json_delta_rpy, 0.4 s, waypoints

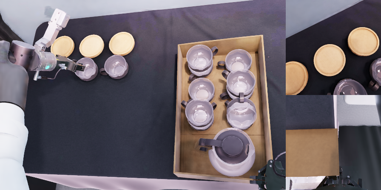R 247 -72 83, -1 71 -71, -100 -2 0, 3. L 576 506 53, 41 -11 -90, -39 -92 -7, 20. Camera 160 -1 875, 34 28 -90, 13 -96 -25

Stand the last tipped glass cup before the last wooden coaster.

{"right": {"position": {"x": -0.1, "y": 0.0, "z": 0.0}, "rotation": {"roll": 0.1, "pitch": 0.0, "yaw": -0.1}, "grip": 0.00}, "left": {"position": {"x": -17.7, "y": -46.3, "z": 50.6}, "rotation": {"roll": 3.8, "pitch": -0.9, "yaw": -9.6}}}
